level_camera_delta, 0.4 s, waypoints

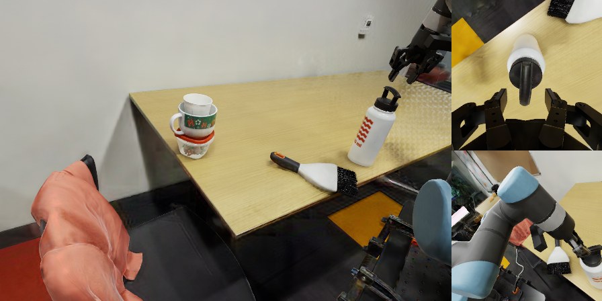R 578 205 846, 0 97 26, -100 0 1, 51. Camera 530, 7 54 84, 99 -13 0

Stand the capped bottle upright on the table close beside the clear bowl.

R500542514500501500501
